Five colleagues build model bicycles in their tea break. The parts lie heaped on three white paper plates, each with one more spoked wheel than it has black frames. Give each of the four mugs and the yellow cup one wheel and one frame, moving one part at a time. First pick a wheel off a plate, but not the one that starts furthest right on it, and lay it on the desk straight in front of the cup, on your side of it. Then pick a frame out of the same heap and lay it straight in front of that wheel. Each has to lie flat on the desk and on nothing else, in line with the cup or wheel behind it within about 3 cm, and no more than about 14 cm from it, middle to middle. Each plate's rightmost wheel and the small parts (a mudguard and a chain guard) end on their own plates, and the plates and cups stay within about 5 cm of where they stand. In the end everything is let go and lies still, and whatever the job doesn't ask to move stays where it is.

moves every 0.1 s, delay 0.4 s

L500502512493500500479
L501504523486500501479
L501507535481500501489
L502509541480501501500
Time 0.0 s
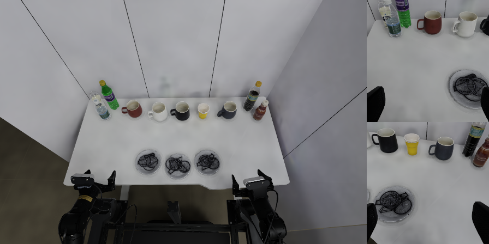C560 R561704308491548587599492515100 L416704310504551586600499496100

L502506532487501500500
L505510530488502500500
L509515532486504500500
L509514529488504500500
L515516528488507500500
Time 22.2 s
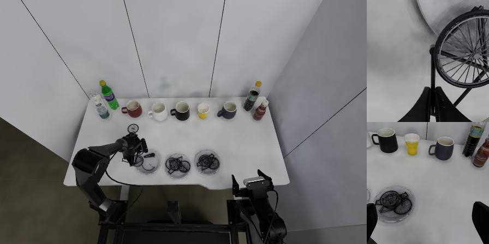C560 R561704308491548587599492515100 L423758345464593500534513407004

L499494502
L499494503
L499494503
L499496502
L499498501
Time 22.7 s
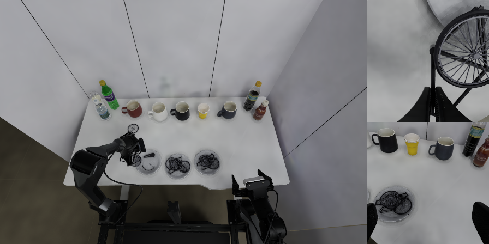C560 R561704308491548587599492515100 L420757345464593500534513407004

hold
hold
hold
L504500500
L507500500
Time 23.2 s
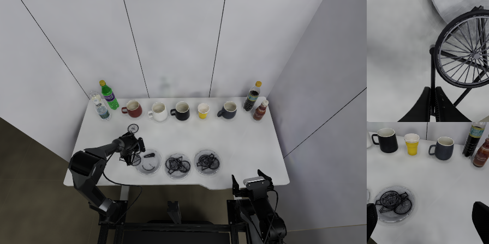C560 R561704308491548587599492515100 L420756346464593502534515407004

L514501500
L520503501
L525503501501499501497
L527504500502499502497
L527503498504499503497
L525502498506499504497
L522500499510500507497
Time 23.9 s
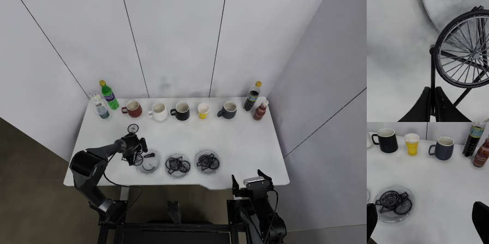C560 R561704308491548587599492515100 L424756347464593504531516407004

L518499499513500508497
L511499499510500507497
L507499496511500508497
L505499495511500509497
L504499495511500509497
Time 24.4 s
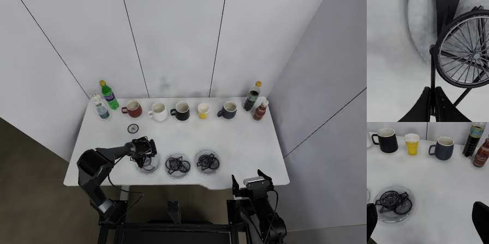C560 R561704308491548587599492515100 L435757346462591514530526408004

L502499495513500509497
L502498495515501509497
L500498496512500508497
L499498497511500508497
L498498497510500508497
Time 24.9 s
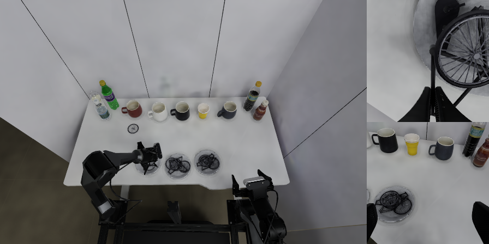C560 R561704308491548587599492515100 L440756346456585530525543413004

L498499496509500507497
L497499497507499506497
L496499498505499505497
L496500498503499504497
L496500499501499503497
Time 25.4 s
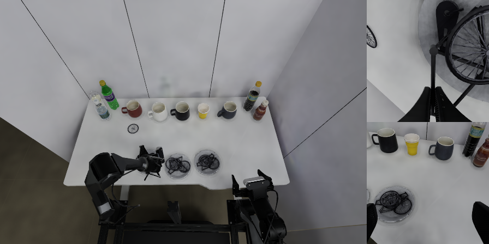C560 R561704308491548587599492515100 L442756344451575543519558421004

L496500499501499503497
L496500499501499503497
L496500499501499503497
L497500499
hold
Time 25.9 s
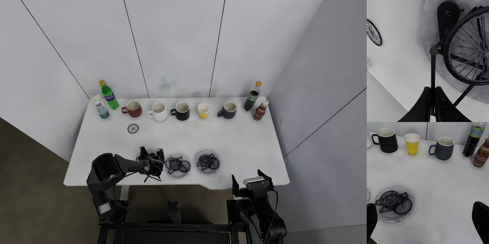C560 R561704308491548587599492515100 L442756344449572547518562423004

hold
hold
hold
L498499501
L495499502
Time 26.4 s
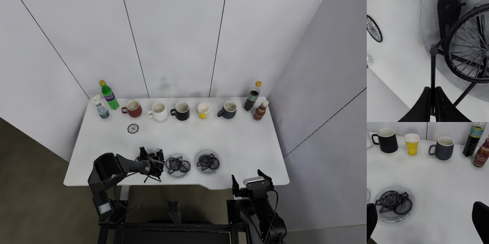C560 R561704308491548587599492515100 L441756344447571547517563424004

L489498503
L485497505
L482495506
L481494508
L479494509499501496497
L478493509498501496497
L479494509496501494497
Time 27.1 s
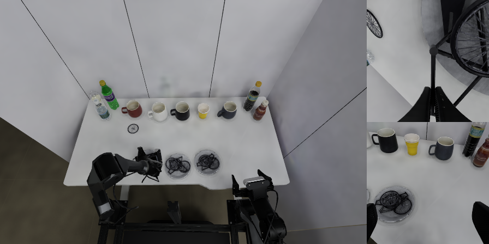C560 R561704308491548587599492515100 L437755344445569547515563424004

L481495509495501493497
L485497508495501492497
L491498506496502493497
L494499505496502493497
L496499505496502493497
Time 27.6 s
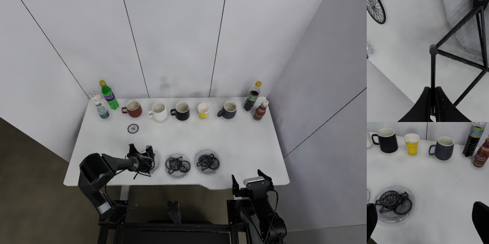C560 R561704308491548587599492515100 L427753347446571545517561423004

L496500505495501492497
L496500504495500492497
L497499505496500491497
L498498507497500491497
L502497507498500492497
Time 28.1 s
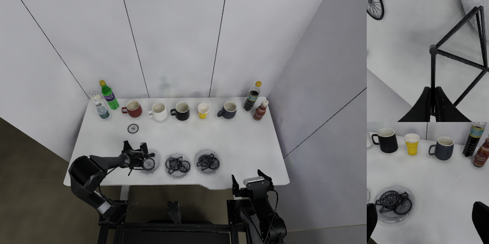C560 R561704308491548587599492515100 L421752349451577541519556419004

L505496507500501493497
L506496506501501495497
L506497507502500495497
L506497507502500496497
L506497507502500496497
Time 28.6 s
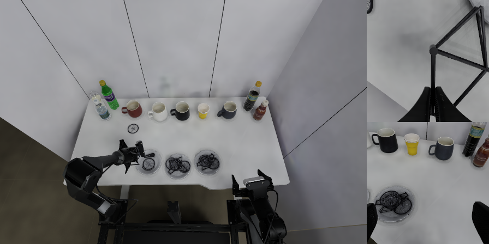C560 R561704308491548587599492515100 L417752349455582535523548416004

L505497505502500496497
L503498503
L502499501
hold
hold
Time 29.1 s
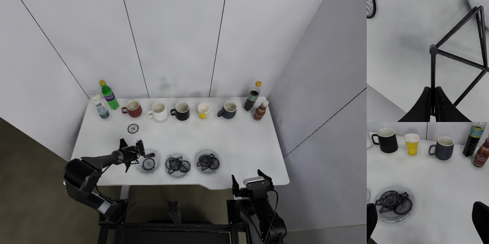C560 R561704308491548587599492515100 L419752350457583535524548415004

hold
L498500511494502495497
L497501523488504489497
L495503534485506487497
L496507538485506487497
L495510537485506489497
L495515536485506489497
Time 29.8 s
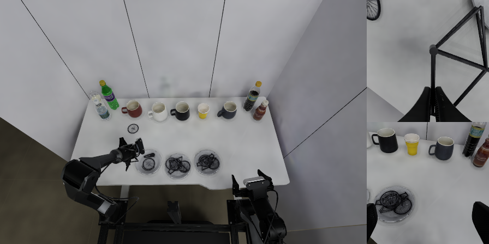C560 R561704308491548587599492515100 L418751352461586533527545415004

L495519535485506489497
L495522530485505490497
L496517517488503493497
L498520507488503493497
L500522502487504493497
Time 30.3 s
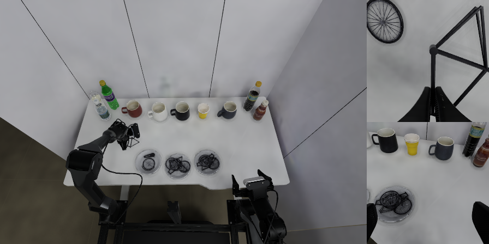C560 R561704308491548587599492515100 L416751368478595521527527408004

L500524502487504492497
L500522501489503493497
L500516498491502495497
L501514496493502497497
L501513494494501498497
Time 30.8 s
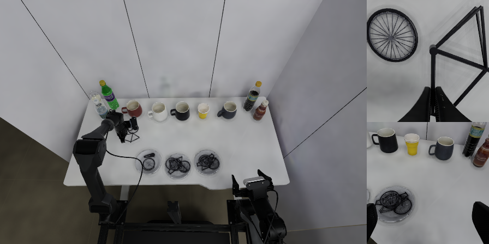C560 R561704308491548587599492515100 L414758379491599507525509404004

L501514494495501498497
L501514494495501498497
L501513495496501498497
L501511496496500499497
L501509496497500499497
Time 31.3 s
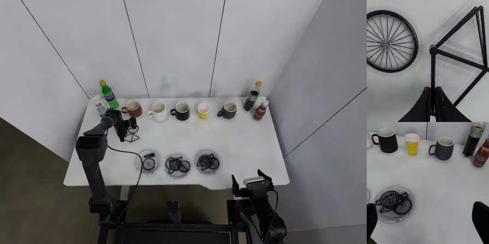C560 R561704308491548587599492515100 L413763381497600501523501403004

L501507496
L501506496
L501506496
L501506496
L501506496498500500514
